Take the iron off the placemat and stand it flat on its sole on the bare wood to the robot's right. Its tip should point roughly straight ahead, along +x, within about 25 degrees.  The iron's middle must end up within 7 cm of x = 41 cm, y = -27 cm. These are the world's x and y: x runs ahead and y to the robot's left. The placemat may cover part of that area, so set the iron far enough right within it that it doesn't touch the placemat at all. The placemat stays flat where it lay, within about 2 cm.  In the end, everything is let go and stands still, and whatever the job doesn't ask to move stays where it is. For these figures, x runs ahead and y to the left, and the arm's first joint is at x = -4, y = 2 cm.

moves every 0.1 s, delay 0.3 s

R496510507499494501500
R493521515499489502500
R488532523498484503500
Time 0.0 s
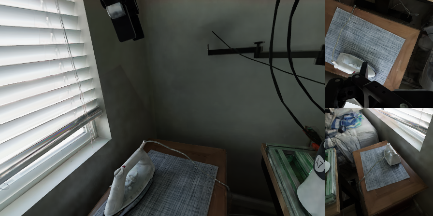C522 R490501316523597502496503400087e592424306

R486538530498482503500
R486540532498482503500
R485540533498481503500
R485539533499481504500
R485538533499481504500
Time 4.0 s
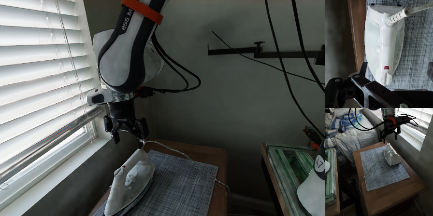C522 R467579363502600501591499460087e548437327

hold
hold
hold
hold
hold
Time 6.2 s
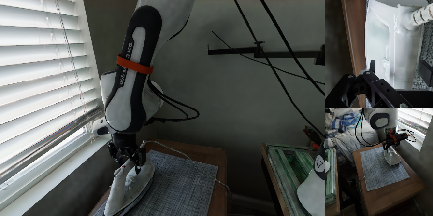C522 R465604363499600500590500457061e533451334

R501500500500500499462
R500499500500500499466
R500499500500500499466
R500499500500500499466
hold
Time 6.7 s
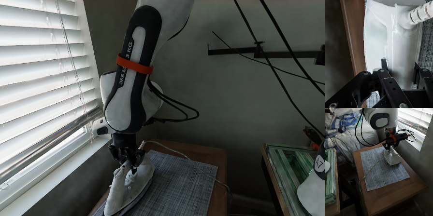C522 R465604363500600500590500456035e533451334

hold
hold
hold
R501493500
R501486500
R501472500
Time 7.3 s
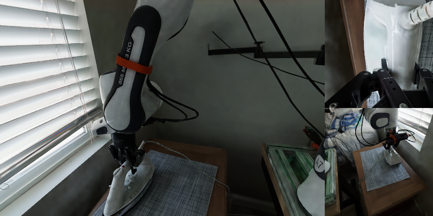C522 R464604363500600499589500455035e533451334

R501458500
R501459500
R499462501
R500470501502499503490
R502477501502499503490
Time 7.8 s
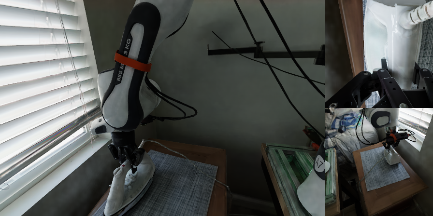C522 R465602362502600499589497455035e534450333

R502480500501499503490
R502480501501499503490
R500480501501499503490
R500483501501499503490
R499488501
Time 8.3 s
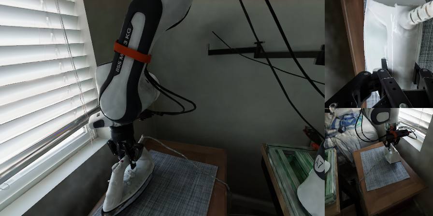C522 R465598362502600499589497455035e536447332

R498494501
R497499501
R496503501
R496504502
R496504502
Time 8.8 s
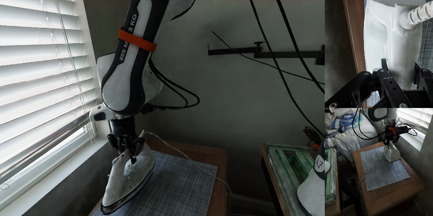C522 R466593362501600499590499455035e540444331

R496504502
R497504502
R497504501
R497504501
R497503501
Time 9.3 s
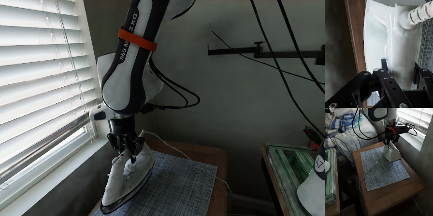C522 R465592363500600500590500456035e540444331

R498502501
R498501501
R498500501
hold
hold
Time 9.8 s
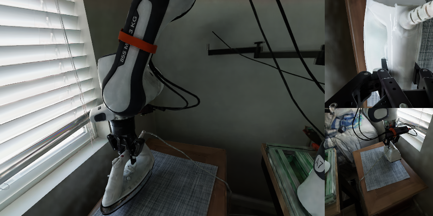C522 R465593363500600500590500456035e539444331

hold
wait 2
R508499507500506499490
R515499515500512499490
R525499525500520499490
R533499532500525499490
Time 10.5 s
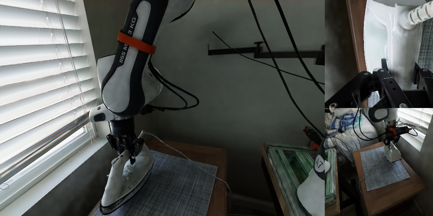C522 R465594363499600500590500456035e539445332

R530498524500521499490
R534498522499522500490
R536497520499525500490
R531497512499521500490
R535495516499522500490
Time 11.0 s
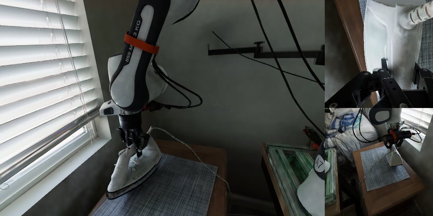C522 R470594374500600501580500439035e540445334

R537494519500525501490
R532494513500520501490
R535493517500522501490
R537493519500525501490
R531494513500521501490
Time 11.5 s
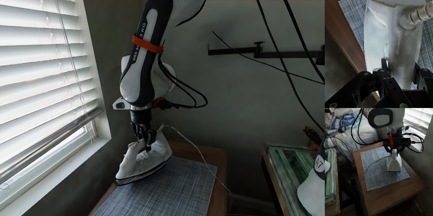C522 R479594383501600500562500422035e542444337

R534494517500523501490
R537494519500525501490
R531494513500521501490
R534494517500522501490
R536494519500525501490
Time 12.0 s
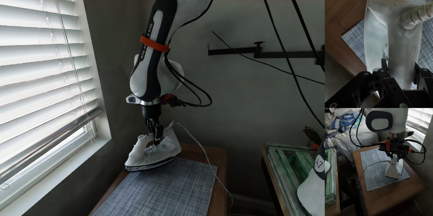C522 R487594392501600500544500410035e544443339

R530494512499521501490
R533494516499522501490
R536494518499525501490
R530494512499521501490
R533494516499522500490
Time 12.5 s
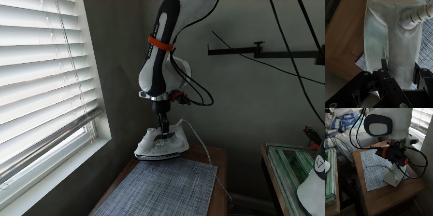C522 R497594402501600501519500402035e546443342

R535495518499525500490
R528495512499521500490
R531496516499523500490
R533497519498525500490
R526498514498521500490
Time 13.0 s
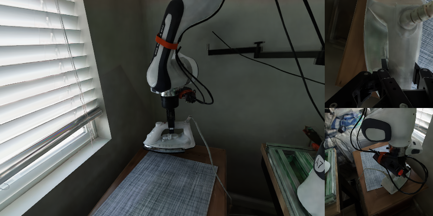C522 R505593411500600501497501400035e548443344

R526507515498519500490
R523514513498518500490
R520518511498516500490
R515523508498512499490
R510524505499509499490
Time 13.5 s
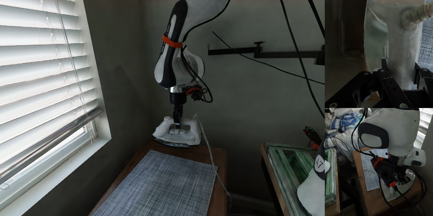C522 R515593419499600502472502404035e550444347

R505523502499506500490
R503520500500505500490
R502516500500504501490
R503514501500504501490
R504512501500504501490
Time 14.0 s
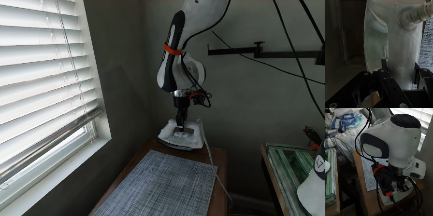C522 R519598422501600500464500407035e548447351

R504512501501503501490
R505513500
R505511500
R505508499
R505505499
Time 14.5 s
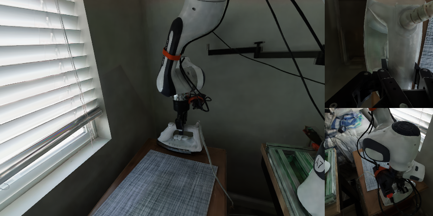C522 R518603422500600500463500407035e547450353

R505505499
R505505499
R505505499
R505505499
R506505498
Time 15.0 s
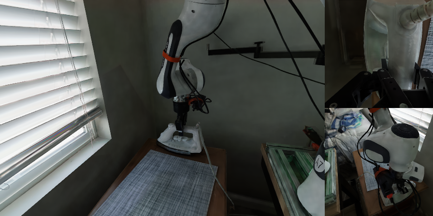C522 R518604422500600500462500407035e546451354

R506505498
R506505497
R506505497500500499518
R506505497499500499518
R506505497499500499518
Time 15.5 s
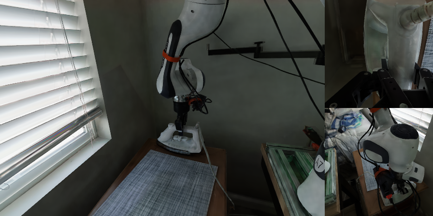C522 R518604423499600500461500408035e546451354

R505504497499500499511
R502503496
R499502496
R498500496
R498500498
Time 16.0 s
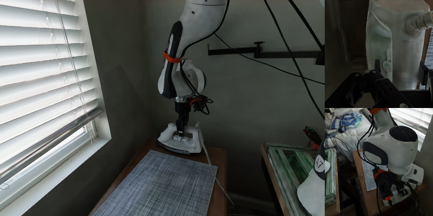C522 R520605423499600500461500408053e546452355

R499499498
hold
hold
hold
R500484500500500499534
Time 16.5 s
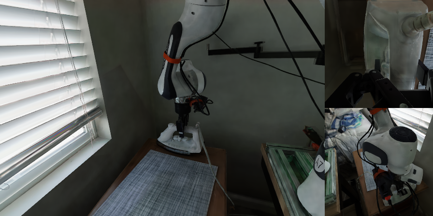C522 R520606422499600500461500408053e546452355

R500469500500500499534
R501447500500501499531
R502429497499501499522
R504422494498501499514
R506422491498501499506
R508445489497501499500
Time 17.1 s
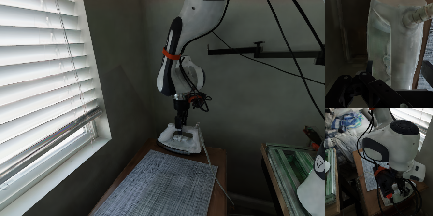C522 R518600424499600502462502408077e548449351

R509467489497502499500
R510486490497502498500
R510496492498501497500
R509498494498501497500
R507497496499501497500
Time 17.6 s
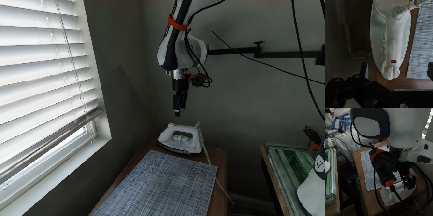C522 R517579424497600502461501408087e556438342

R505495497
R503495498
R501495499
R501497499
hold
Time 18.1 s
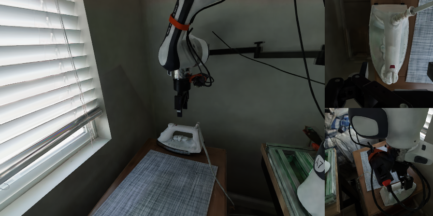C522 R519579422500600501461501408087e557437342

hold
hold
hold
hold
hold
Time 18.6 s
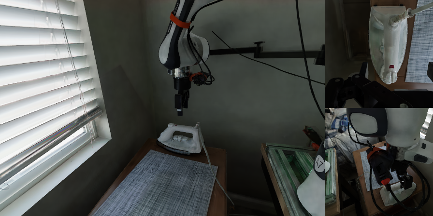C522 R520578422500600500460500408087e558436341

hold
hold
hold
hold
hold
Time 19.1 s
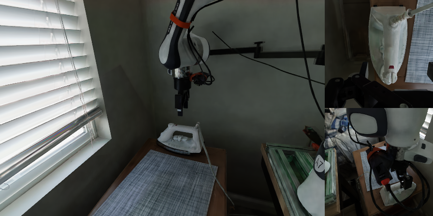C522 R520578422500600500460500408087e558436341

hold
hold
hold
hold
hold
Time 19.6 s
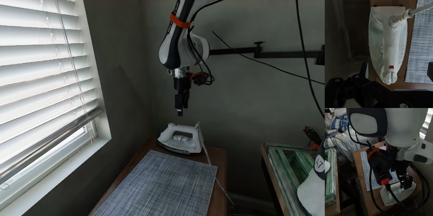C522 R520578422500600500460500408087e558436341

done
